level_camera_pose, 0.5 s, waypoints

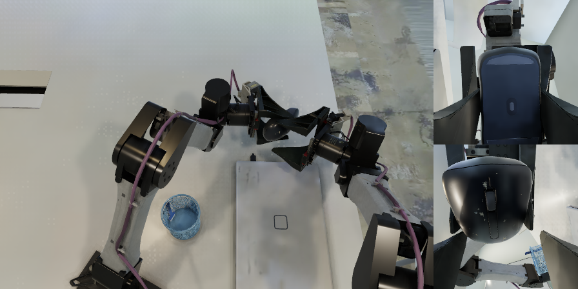R 153 670 385, -78 20 59, 1 95 -30, 86. L 168 671 415, 100 4 -1, 4 -96 28, 62. Camera 807, 0 88 48, 100 0 0
R538668346422520559501595470086 L542668354600504499504404528062

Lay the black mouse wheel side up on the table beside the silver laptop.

R540666346422519559500595470087 L542667357600503504502404528022
